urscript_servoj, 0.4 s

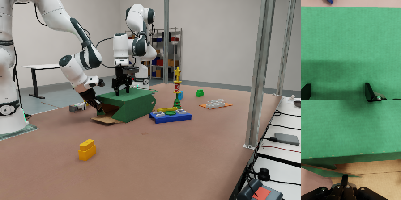R joints 53 8 10 -150 122 164 -142, 200 -128 49, -2 55 -83, 100 -7 -7, 0. L joints -42 17 -22 -122 8 137 -70, 251 15 124, 0 1 -100, 0 -100 -1, 89. Camera 1120 -907 397, -57 79 -24, 81 58 0
servoj([0.9197, 0.1438, 0.1768, -2.6229, 2.1272, 2.8640, -2.4753]) # right
rq_move(255) # right
servoj([-0.7245, 0.2882, -0.3877, -2.1316, 0.1481, 2.3841, -1.2176]) # left
rq_move(0) # left

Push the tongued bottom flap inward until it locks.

servoj([0.8317, -0.0062, 0.1244, -2.7832, 1.8756, 2.8025, -2.3493]) # right
rq_move(254) # right
servoj([-0.7288, 0.3099, -0.3884, -2.1719, 0.1482, 2.4341, -1.2288]) # left
